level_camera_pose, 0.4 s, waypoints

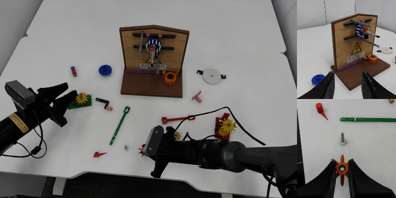R -7 631 187, -68 70 24, 34 1 94, 13. L -217 483 305, 62 17 76, 78 0 -63, 31. Camera 702, 0 87 50, 100 0 0
R498658297432570524534501594013 L446621326562517576578500437031

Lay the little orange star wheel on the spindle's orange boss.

R506634317444561556556478580006 L446621326563517576577499436032
